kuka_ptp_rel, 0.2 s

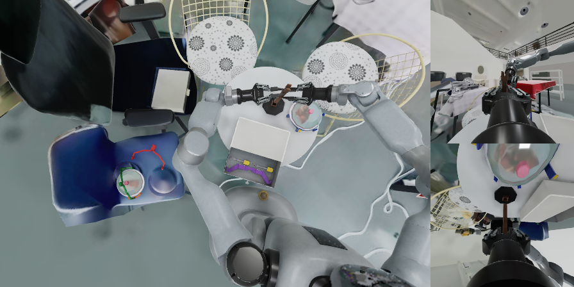R joints 23 70 -76 53 -111 -4 52, 606 106 163, -1 86 -50, -100 -2 -1, 29. L joints 170 52 -95 -45 -117 -42 76, 603 119 195, 26 -95 15, -96 -26 -1, 19. Camera 221 327 1141, 12 2 -99, 20 -98 0

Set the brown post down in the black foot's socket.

R: PTP_REL {A1 0.17, A2 0.05, A3 -0.11, A4 0.03, A5 -0.27, A6 0.09, A7 -0.07}
R: GRIP(0.0)
L: GRIP(0.0)
